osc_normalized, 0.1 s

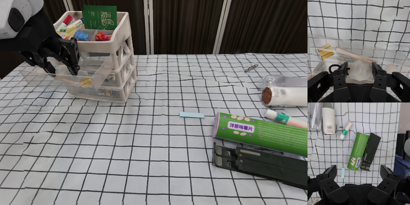R 332 -252 315, -1 0 -100, -100 1 1, 85. L 445 265 165, 29 1 -96, -1 100 0, 46. Camera 78 27 378, 74 2 -67, 0 -100 -3

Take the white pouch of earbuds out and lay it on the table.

[0.000, 0.000, 0.000, 0.000, 0.000, 0.000, -1.00, -0.022, 0.004, 0.005, 0.000, 0.000, 0.000, 0.42]
